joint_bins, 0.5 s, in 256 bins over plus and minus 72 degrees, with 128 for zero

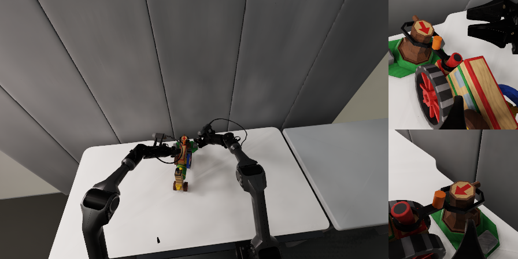R joints 4 140 -111 71 40 -89, 602 -110 139, 56 67 -49, 74 -67 -7, 44. L joints -19 115 -94 -50 35 37, 484 22 202, 42 -65 -63, -51 -75 43, 55. Camera -75 -47 1007, 65 -4 -76, -9 -100 -3

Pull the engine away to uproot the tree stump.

126 140 129 146 127 102 114 117 131 118 181 129 75 140
